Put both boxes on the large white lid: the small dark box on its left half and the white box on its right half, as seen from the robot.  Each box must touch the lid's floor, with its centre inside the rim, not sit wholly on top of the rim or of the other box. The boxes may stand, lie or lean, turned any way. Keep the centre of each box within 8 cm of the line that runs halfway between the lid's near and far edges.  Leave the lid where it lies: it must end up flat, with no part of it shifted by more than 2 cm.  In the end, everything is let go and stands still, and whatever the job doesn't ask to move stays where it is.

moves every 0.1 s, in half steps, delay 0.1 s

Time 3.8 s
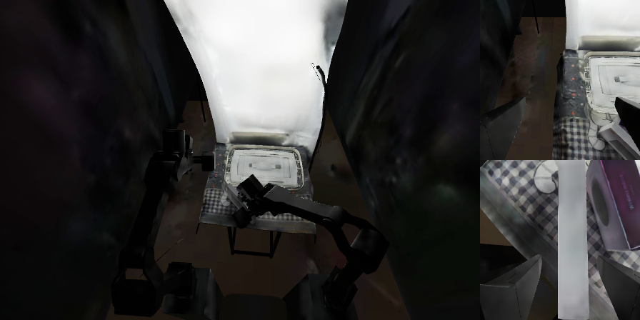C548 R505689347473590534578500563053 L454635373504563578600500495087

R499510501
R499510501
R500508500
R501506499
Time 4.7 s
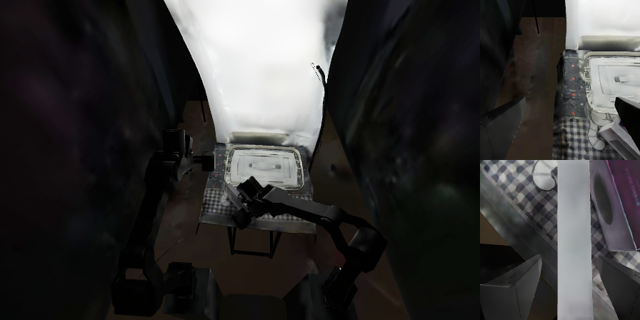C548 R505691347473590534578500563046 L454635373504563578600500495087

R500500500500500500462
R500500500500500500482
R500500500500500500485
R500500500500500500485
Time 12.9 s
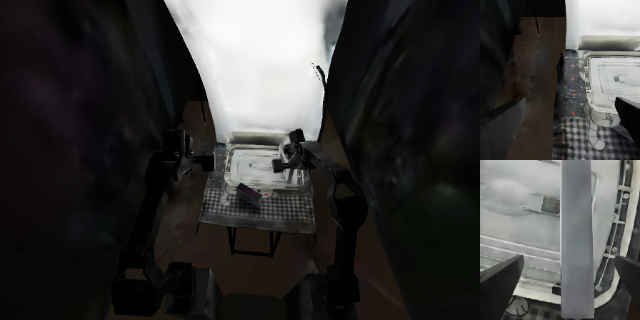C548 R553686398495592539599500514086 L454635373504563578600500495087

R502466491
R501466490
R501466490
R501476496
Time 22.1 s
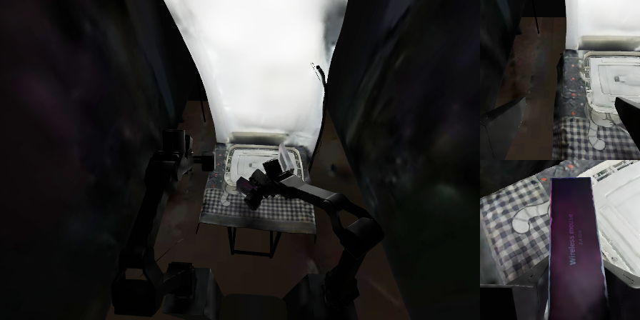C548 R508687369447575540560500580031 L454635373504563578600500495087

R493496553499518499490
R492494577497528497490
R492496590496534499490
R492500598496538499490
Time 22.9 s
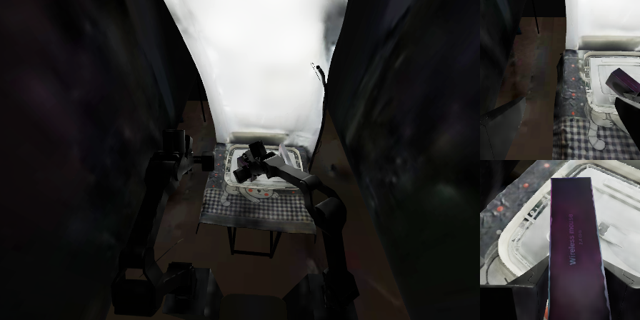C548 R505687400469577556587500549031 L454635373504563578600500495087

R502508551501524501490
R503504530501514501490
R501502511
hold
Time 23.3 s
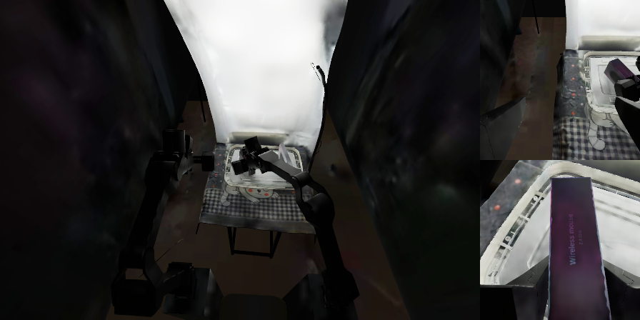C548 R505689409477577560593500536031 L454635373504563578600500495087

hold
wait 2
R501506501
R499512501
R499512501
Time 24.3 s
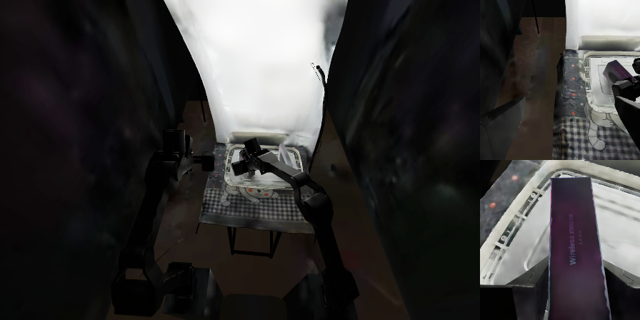C548 R505692410477577560593500536031 L454635373504563578600500495087

R499508501
R499508501
R501510501
R501510501
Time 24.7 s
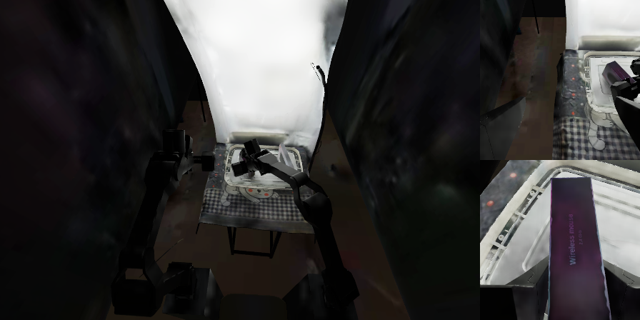C548 R505694410477577560593500536031 L454635373504563578600500495087

R499510501
R500508503
R500510503
R501508501
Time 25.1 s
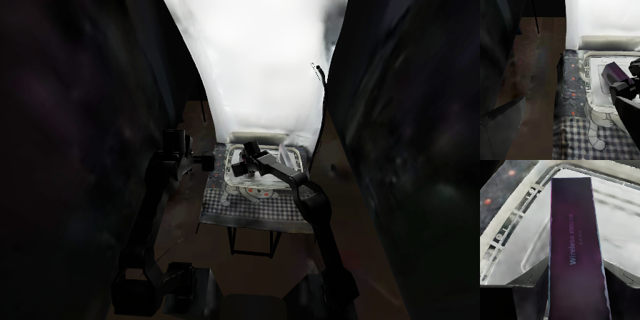C548 R505695411477577560593500536031 L454635373504563578600500495087

R500506500
R501506499
R501504499
R501506499
R501504499
R501504499
R499504499
R500502500
R499502499499500499540
R501498499500502500540
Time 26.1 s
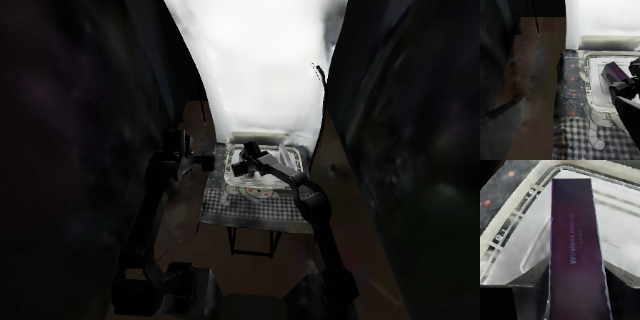C548 R505695411477576560593500536032 L454635373504563578600500495087

R499498499500500500540
R500492503501500501531
R501474501501500501511
R503468494501500501506
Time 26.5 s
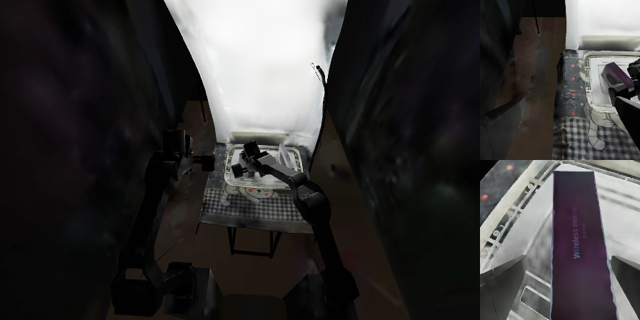C548 R505696410478577559593499536084 L454635373504563578600500495087

R502462491
R502464491
R502464491
R504462493
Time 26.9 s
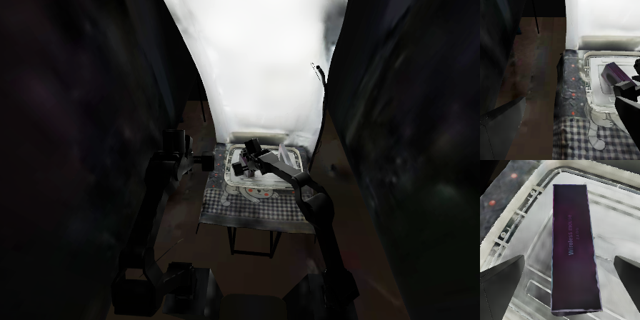C548 R506691409478577560593499536086 L454635373504563578600500495087

R501474496
R501472496
R501470493
R504462493
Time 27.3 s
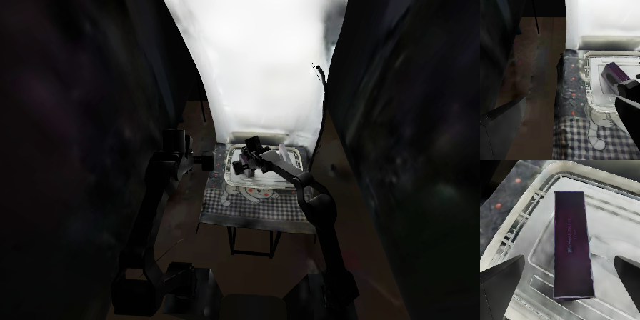C548 R506686407478577559593499536086 L454635373504563578600500495087

R501462493
R502462491
R504462493
R501474496
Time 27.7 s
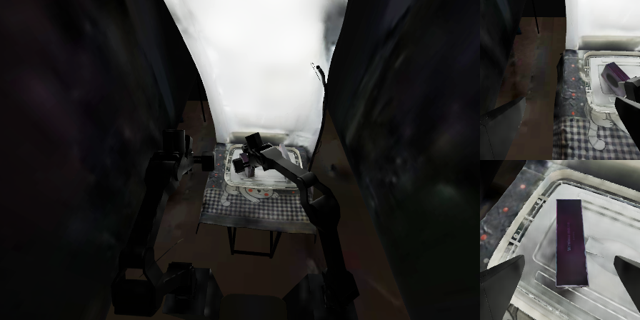C548 R507681406478577559593499536086 L454635373504563578600500495087

R499484499
R497490500
R500492500
R500492500
R499492501
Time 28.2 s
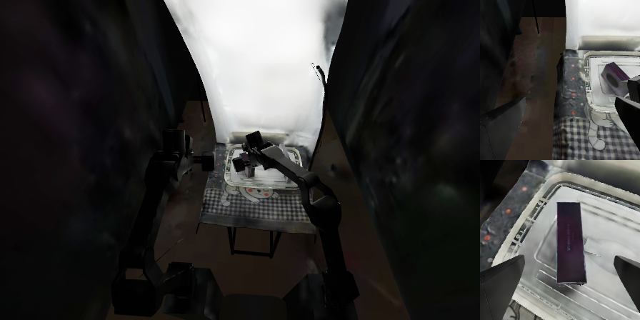C548 R507679405477577560593500536086 L454635373504563578600500495087

R499494501
hold
hold
hold
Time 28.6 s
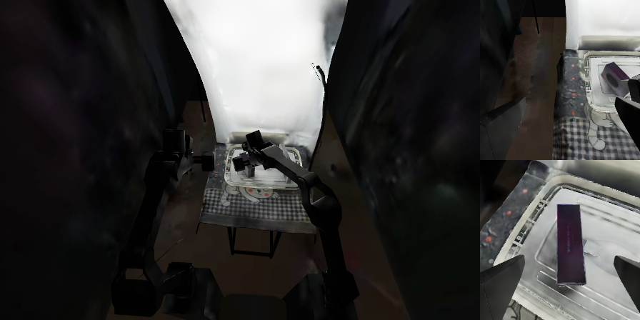C548 R507678405477577560593500536086 L454635373504563578600500495087

hold
hold
hold
hold
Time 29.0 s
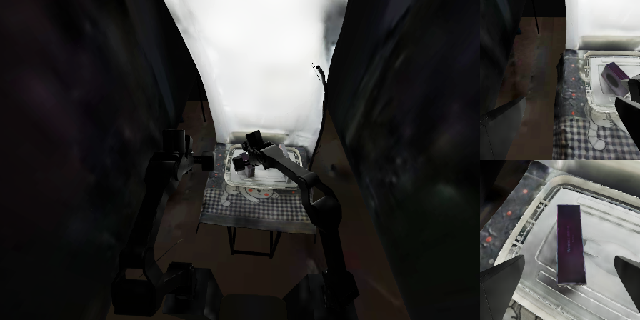C548 R506678405477577560593500536086 L454635373504563578600500495087

hold
hold
hold
hold
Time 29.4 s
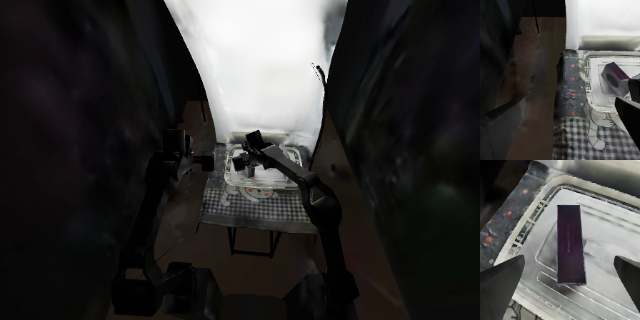C548 R506678405477577560593500536086 L454635373504563578600500495087

hold
hold
hold
hold
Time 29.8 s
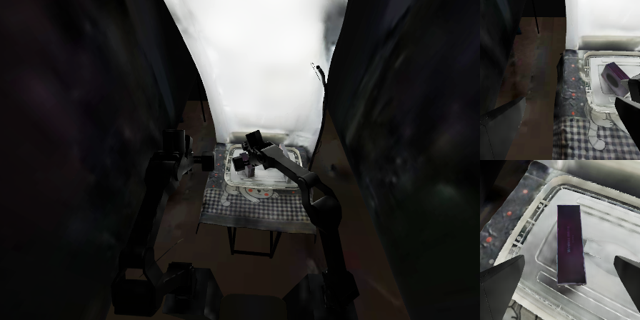C548 R506678405477577560593500536086 L454635373504563578600500495087

done
